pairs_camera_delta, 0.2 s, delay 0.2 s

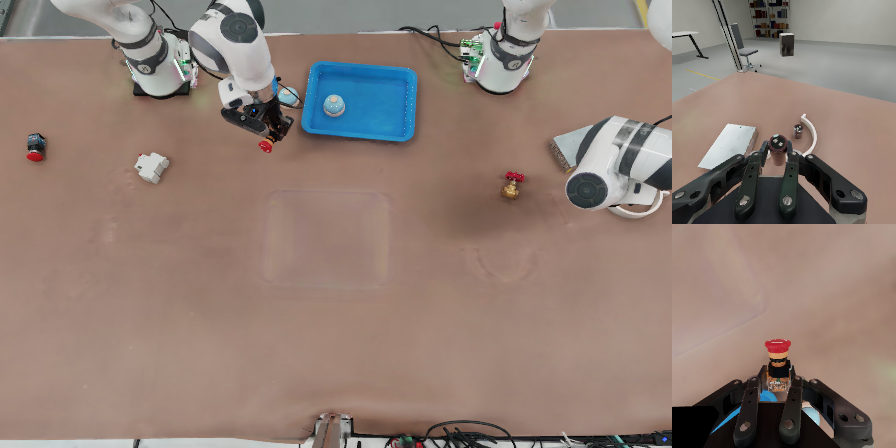R -167 -247 1077, 5 35 94, -90 -40 20, 36. L 709 -114 986, 70 -16 70, 48 83 -29, 29. Camera 1039, -2 -34 -94

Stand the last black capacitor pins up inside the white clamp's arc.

R: position x=+117 y=-49 z=+27 rotation rx=+0.3 ry=-1.5 rz=+2.0 grip=-35 | L: position x=+20 y=+31 z=+8 rotation rx=+0.7 ry=+2.1 rz=-2.7 grip=-29
